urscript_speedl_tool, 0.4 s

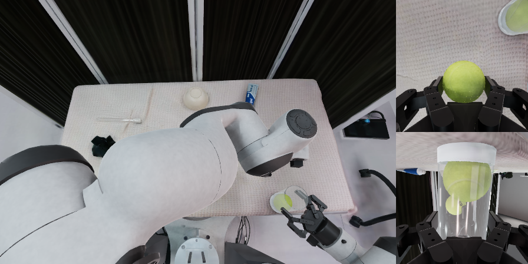R 325 762 61, -71 2 71, -71 1 -71, 72. L 219 724 194, 1 100 2, -10 2 -99, 59. Camera 858, 1 92 38, 100 -1 0

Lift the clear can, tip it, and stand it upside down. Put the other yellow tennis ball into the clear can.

speedl(in_tool([0.000, -0.001, -0.001, 0.00, 0.00, 0.01]), a=5) # right
rq_move(159) # right
speedl(in_tool([0.051, 0.061, -0.116, 0.00, 0.00, 0.01]), a=5) # left
rq_move(198) # left
